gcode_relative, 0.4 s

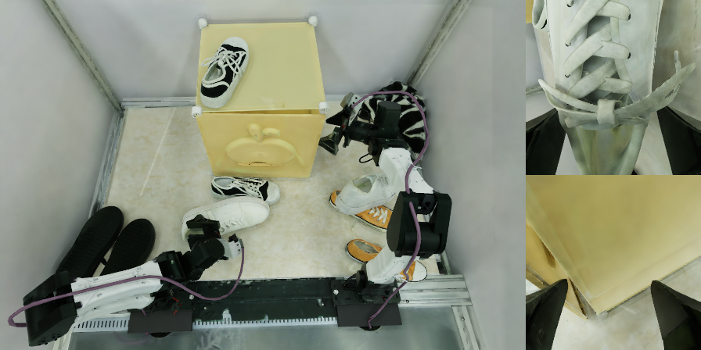R 445 -202 226, 49 84 -22, 86 -51 -2, 86. L 196 180 65, 80 -21 -57, -60 -15 -79, 85. Camera -113 4 996, 47 -1 -88, -3 -100 0

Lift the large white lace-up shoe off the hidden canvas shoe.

T2 G91 G1 X0.7 Y0.2 Z-1.6 A-0.1 B0.3 C0.2 S81.8
